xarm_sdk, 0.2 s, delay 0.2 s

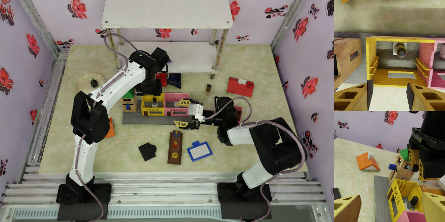R 268 -54 163, 21 97 -9, 92 -17 36, 60. L 373 61 142, 19 3 -98, 1 -100 -3, 37. Camera -166 -4 952, 49 -1 -87, -1 -100 0
right.set_servo_cartesian([268.0, -53.7, 162.8, 104.4, -68.1, 154.2])
right.set_gripper_position(553)
left.set_servo_cartesian([372.8, 60.8, 142.3, -178.4, -11.2, 0.1])
left.set_gripper_position(334)

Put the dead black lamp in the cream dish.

right.set_servo_cartesian([267.7, -53.6, 162.8, 104.4, -68.1, 154.3])
right.set_gripper_position(547)
left.set_servo_cartesian([394.5, 42.7, 88.1, -179.7, -12.1, -0.6])
left.set_gripper_position(326)
